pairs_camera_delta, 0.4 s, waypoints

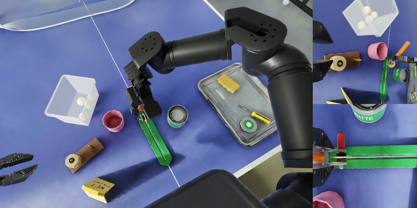R -64 28 757, 0 42 91, -89 41 -19, 33. L -419 198 577, 56 -9 83, 62 71 -34, 34. Camera 756, 0 -43 -90

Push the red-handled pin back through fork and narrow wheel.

R: position x=-4 y=+2 z=+14 rotation rx=-0.1 ry=-0.1 rz=-0.6 grip=-33 | L: rotation rx=+0.0 ry=+0.1 rz=+0.0 grip=+1
